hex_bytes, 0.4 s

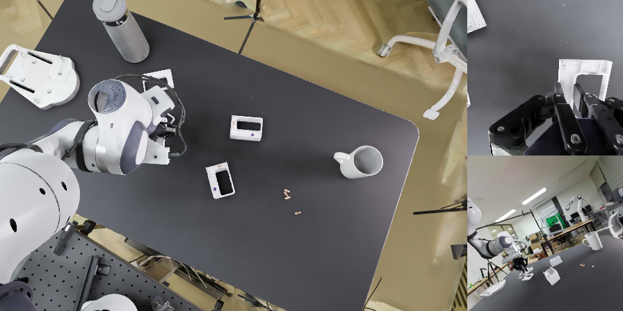R -211 872 237, 5 100 6, -100 5 8, 21. Camera 964, 0 98 20, 100 0 0

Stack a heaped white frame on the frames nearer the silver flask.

7675DE81B7F5828B7AFE4
